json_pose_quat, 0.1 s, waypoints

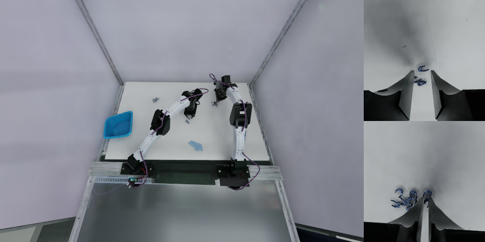R 562 -261 21, 43 17 -89, 36 -93 -1, 10. L 399 -31 24, 21 -7 -98, -21 -98 2, 31. Camera -161 13 952, 49 2 -87, 3 -100 0
{"right": {"position": [0.562, -0.261, 0.021], "rotation": [0.046, -0.955, -0.178, -0.235], "gripper": 0.010}, "left": {"position": [0.399, -0.031, 0.024], "rotation": [0.023, 0.988, -0.103, 0.109], "gripper": 0.031}}

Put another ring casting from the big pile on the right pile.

{"right": {"position": [0.561, -0.261, 0.022], "rotation": [0.048, -0.954, -0.180, -0.235], "gripper": 0.000}, "left": {"position": [0.397, -0.030, 0.015], "rotation": [0.021, 0.989, -0.105, 0.103], "gripper": 0.032}}
